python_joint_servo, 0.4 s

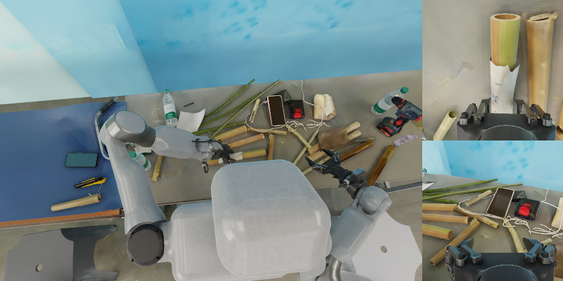R joints 84 -75 -86 115 5 -28 -78, 298 -452 142, 77 31 -56, 37 -93 -2, 89. L joints 147 74 -73 -103 97 -15 3, 353 -98 13, 5 -50 -87, 100 10 0, 40. Camera 26 40 1198, 34 -2 -94, -9 -100 -1
right.servo_j([1.462, -1.304, -1.497, 2.010, 0.087, -0.497, -1.367])
right.gripper.move(0.089)
left.servo_j([2.573, 1.295, -1.274, -1.797, 1.684, -0.254, 0.061])
left.gripper.move(0.040)

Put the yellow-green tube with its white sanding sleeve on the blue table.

left.servo_j([2.577, 1.291, -1.283, -1.802, 1.684, -0.261, 0.069])
left.gripper.move(0.000)
